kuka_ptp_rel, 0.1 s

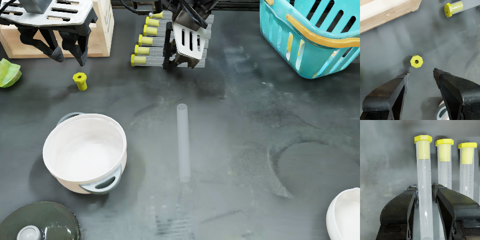R joints -26 27 9 11 25 -35, 213 19 14, 13 46 -88, 99 -2 14, 18. L joints 21 -7 39 11 44 -61, 139 178 79, 21 -17 -96, -28 -95 11, 34. Camera -266 1 426, 62 -2 -78, 0 -100 2

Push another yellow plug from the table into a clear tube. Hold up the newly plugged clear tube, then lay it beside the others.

R: PTP_REL {A1 0.00, A2 0.00, A3 0.06, A4 0.09, A5 -0.02, A6 0.00}
R: GRIP(30.5)
L: PTP_REL {A1 0.07, A2 0.70, A3 0.06, A4 0.22, A5 -0.35, A6 -0.10}
L: GRIP(33.1)
